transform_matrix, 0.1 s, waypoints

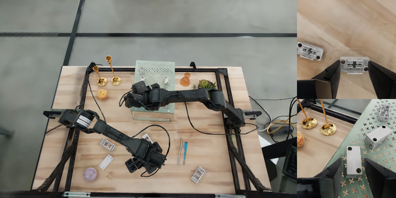R 131 71 170, 71 32 -63, 43 -90 2, 28. L -206 38 35, -10 -6 -99, -56 83 1, 36. Camera -310 10 1022, 42 1 -91, 1 -100 -1
right matrix: 0.567 0.426 0.705 0.131 0.284 -0.904 0.319 0.071 0.773 0.020 -0.634 0.170; gripper: 0.028
left matrix: -0.823 -0.559 -0.097 -0.206 -0.556 0.829 -0.056 0.038 0.112 0.008 -0.994 0.035; gripper: 0.036

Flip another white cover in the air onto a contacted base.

right matrix: 0.569 0.424 0.705 0.131 0.274 -0.906 0.323 0.071 0.775 0.010 -0.631 0.187; gripper: 0.027
left matrix: -0.837 -0.547 -0.031 -0.206 -0.540 0.833 -0.117 0.039 0.090 -0.081 -0.993 0.063; gripper: 0.000
